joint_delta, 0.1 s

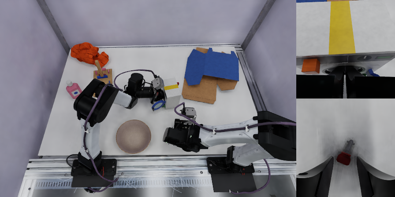R joints 73 84 36 -31 44 74, 158 -104 23, 71 -6 -70, -9 -100 -1, 40. L joints -30 118 53 42 50 18, 339 -37 60, 13 -97 -23, -99 -13 0, 0. Camera -137 47 855, 50 1 -86, -1 -100 -2

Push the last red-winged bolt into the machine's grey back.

R495501500502485484499
